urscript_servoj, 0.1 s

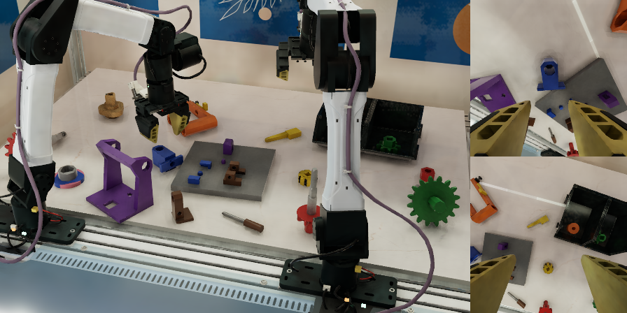R joints 18 113 114 -68 2 3, 432 -164 204, 37 10 -92, 26 -97 0, 93. L joints -32 104 79 -64 1 -84, 282 126 92, 2 -2 -100, 80 -60 3, 51. Camera -816 -344 756, 82 23 -52, 27 -96 0
servoj([0.3103, 1.9639, 1.9836, -1.1944, 0.0264, 0.0540]) # right
rq_move(0) # right
servoj([-0.5525, 1.8074, 1.3808, -1.1179, 0.0165, -1.4624]) # left
rq_move(115) # left

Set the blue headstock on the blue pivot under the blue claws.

servoj([0.3103, 1.9639, 1.9826, -1.1944, 0.0264, 0.0540]) # right
servoj([-0.5472, 1.8454, 1.3766, -1.0894, 0.0038, -1.5179]) # left
rq_move(118) # left
